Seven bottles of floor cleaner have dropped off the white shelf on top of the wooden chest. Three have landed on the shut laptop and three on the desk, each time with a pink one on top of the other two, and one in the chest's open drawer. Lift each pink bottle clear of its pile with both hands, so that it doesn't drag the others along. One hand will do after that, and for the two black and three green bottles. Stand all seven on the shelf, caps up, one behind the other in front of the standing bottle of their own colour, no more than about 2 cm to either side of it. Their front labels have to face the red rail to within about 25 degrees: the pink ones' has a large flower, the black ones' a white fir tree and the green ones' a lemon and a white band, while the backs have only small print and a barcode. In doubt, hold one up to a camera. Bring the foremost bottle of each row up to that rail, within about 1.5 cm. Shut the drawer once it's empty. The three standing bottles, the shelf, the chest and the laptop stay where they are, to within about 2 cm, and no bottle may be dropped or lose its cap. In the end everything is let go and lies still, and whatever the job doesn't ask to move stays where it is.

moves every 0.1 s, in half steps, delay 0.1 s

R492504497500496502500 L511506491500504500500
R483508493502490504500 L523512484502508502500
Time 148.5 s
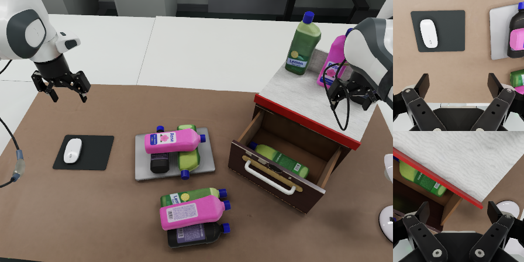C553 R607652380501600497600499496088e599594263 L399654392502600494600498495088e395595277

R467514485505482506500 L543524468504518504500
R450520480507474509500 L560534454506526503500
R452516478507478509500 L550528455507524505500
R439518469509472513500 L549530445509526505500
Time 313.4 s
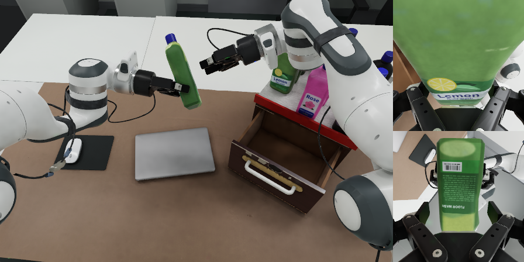C553 R501630402409537483481424437088e586613296 L493641391598507481494419441081e395601294

R564524476528480459500 L476534548501472538490
R564532470528480457500 L485534554501474538490
R564538458528480457500 L493532561501474536490
R566540450530478457500 L500528568503474536490
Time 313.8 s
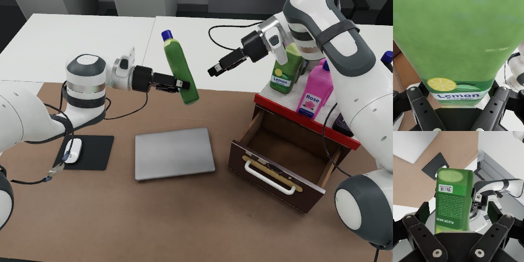C553 R506633397419555478478438425088e586612295 L494643397597521492512421440081e397600291

R567542438530478457500 L508524572505476534490
R568546430528478457500 L515522575507476532490
R573550419528476457500 L521522576507476532490
R577554415526476459500 L523524578509476529490
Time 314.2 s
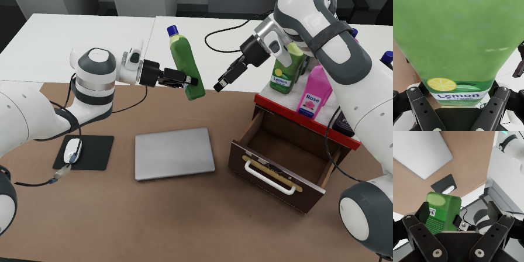C553 R511639388435572477480454413088e585607289 L498645404594534501528426439081e399600292

R578554413527476461500 L527522578509478529490
R579556415529476461500 L531520576510478527490
R565542440522486472500 L516516563508482521490
R563544440522484472500 L520514560510482519490
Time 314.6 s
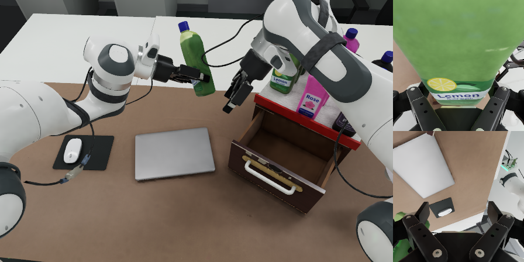C553 R517645376451584477488468406088e586601279 L506648410589544509539432438081e402602295

R567548440526480472500 L524514560514480521490
R572558433529476467500 L534514561516478525490
R570558425529474465500 L545512558518476524490
R569556421531472465500 L553508553520476524490
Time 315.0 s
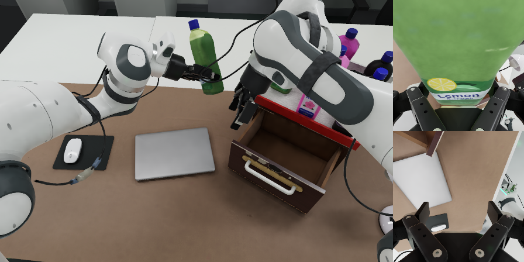C553 R522652367466592480498478402088e588596269 L514650414584551517549440437081e406604298

R569554421531470465500 L555508551522478522490
R572554427531470465500 L553506549524478522490
R572554431531468467500 L552504547526478520490
R573552437531468467500 L554502543528478520490
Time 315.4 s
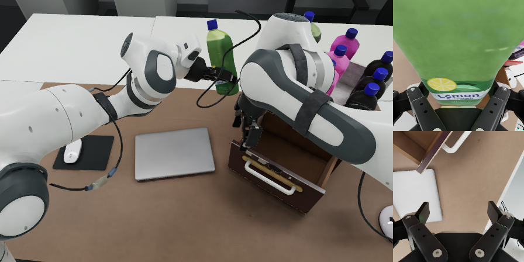C553 R527660356484598487513489401088e591593258 L526653415577557526559451436081e412606300

R571552441531466467500 L556500539530478517490
R569550446531466467500 L559496533530480517490
R568548450531466469500 L559494531532480515490
R566544456531466469500 L559490527533480513490
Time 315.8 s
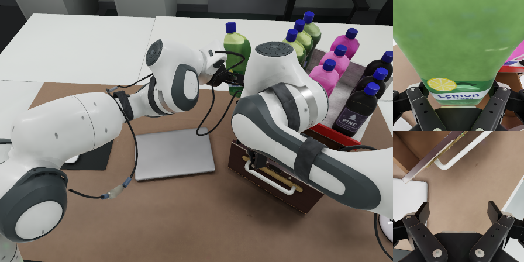C553 R532667348501600497531497405088e594591248 L537655415570561537567463435081e419609301

R567542462531464469500 L558488525535482511490
R566540470531464469500 L558486523537482511490
R564538474531462469500 L558484521537484509490
R561536482531462469500 L554482521537484509490
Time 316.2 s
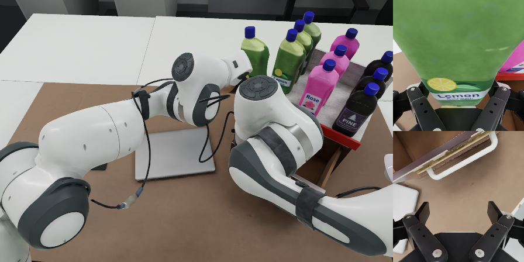C553 R537675342516598510548501412088e597591240 L548658413563561548573475436081e428613299

R559534489531462469500 L552480521539486507490
R558532497532462471500 L546478524539486505490
R559530505532462471500 L542476524539488505490
R559530513532462471500 L539476529541490504490
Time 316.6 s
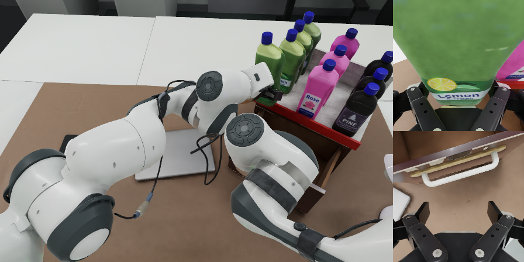C553 R542681341527593525565502424088e599591235 L557660412557557559577487438081e438617296

R558528521532462471500 L535474531541490504490
R554526525530466473500 L530474541536492501490
R549520526526472480500 L524476548532494499490
R544512524523478484500 L519476553528496499490
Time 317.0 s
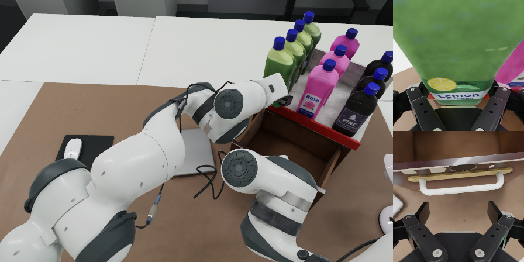C553 R547687344534585541578500437088e599591232 L563661413553552567580495440081e446622293

R538502519517488490500 L507472550524496500490
R536496519514494495500 L502472546520498498490
R534494519512498497500 L499472538516498499490
R534496521512498499500 L497474534514498499490
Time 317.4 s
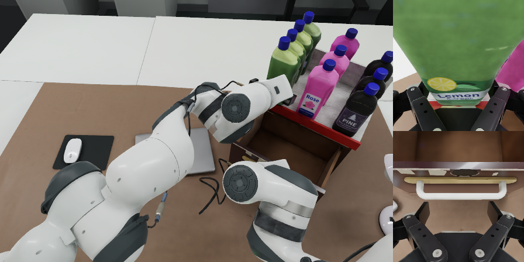C553 R549689345535582545581498441088e599591232 L566661416553549569580498440081e450627295

R532500523512498499500 L495476537514498499490
R532502523510498499500 L495476537512498499490
R532504521510500499500 L493476537512498499490
R528502520510500501500 L493474533512498499490
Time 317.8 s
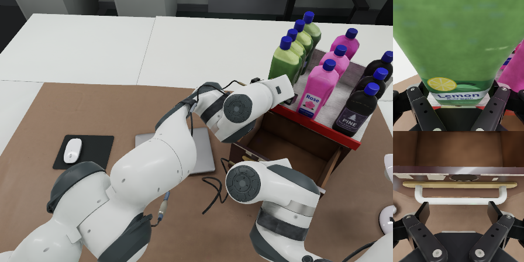C553 R550690347535582546581498441088e599591232 L567662418553548570580498440081e451629296

R524500518508500501500 L491474529510498499490
R522498516508500501500 L488474525510498499490
R519496514508500499500 L488474523510498499490
R519496514508500499500 L486474521510498499490
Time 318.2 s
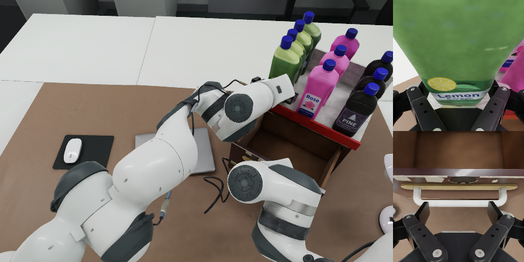C553 R551690347535582546581499441088e599591232 L568662419553547570580499440081e451630297

R519496514508500499500 L486474521510498499490
R517498511508500501500 L488476519510498501490
R512498505 L489482515508500499490
R508498499 L495488509
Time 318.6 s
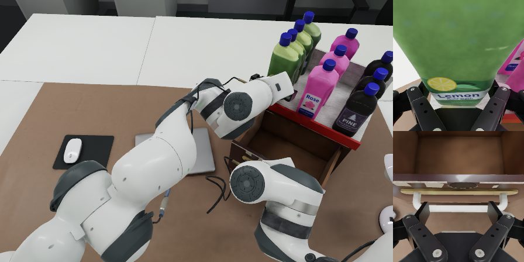C553 R553691349535580548581500442088e599591232 L566659421552545572581501441081e451630297

R504494498 L500496502
R504492496
R502492496 L502504496
R502494496 L502504496
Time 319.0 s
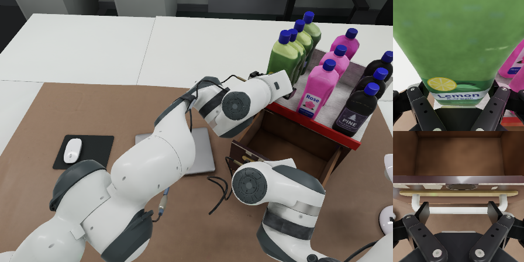C553 R553690349535580549581501441088e599592231 L566658422553544573581501441081e450630298

hold
hold
hold
R498502500
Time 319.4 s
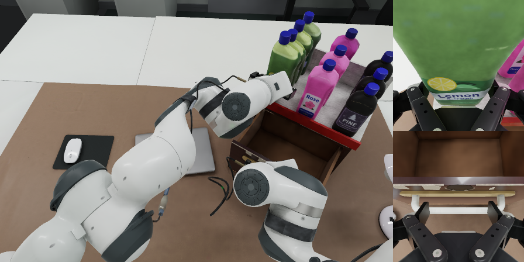C553 R554690349534580550581501442088e600592230 L567659422553544573581501441081e451630298

R496502500
R496502500
R496502500
R496502500
R496502500
R496502500
L496504498496498502490
L496508500494498505490
L494524497490496505490
L491540495488496505490
L493546495490498505490
L496548496492498505490
L498542498494498503490
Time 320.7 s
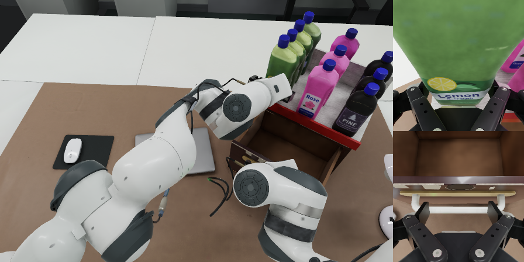C553 R554690349534580550581501442088e600592230 L566664421551547572581500442081e451631298

L500536500
L500524500
L500516500
L496508496
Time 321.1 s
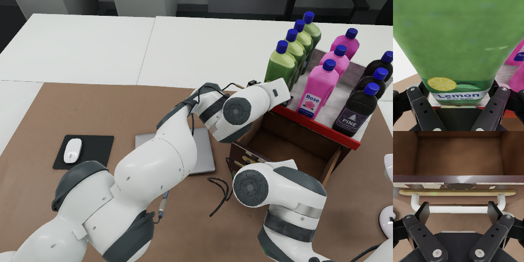C553 R553690348535580549581501442088e600592230 L565667421551549571581500442081e451631298

L493506495
L493504493
L491504493
L491504493498500502514
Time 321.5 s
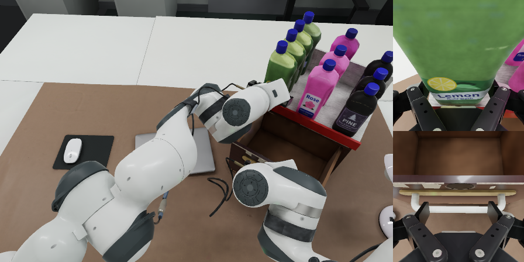C553 R553690349534580549581501442088e600592231 L566667421551548571581500442081e451631297

L489504493498500502508
L489504491498500502508
L487504491
L483518489497498506500
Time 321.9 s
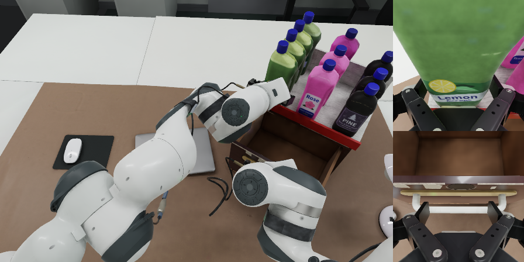C553 R553690349534580549581501442088e600592231 L566664420553546572581499441088e451630297

L481530488497498506500
L480536484495498507500
L478536482495498507500
L474534478495498507500
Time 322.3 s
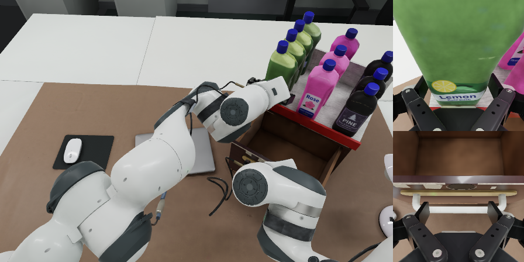C553 R553690349534580549581501442088e599592231 L565663419553546572581499441088e450628295

L470530475495498507500
L465528469495498507500
L461526463495498507500
R502504502 L458522458495498507500
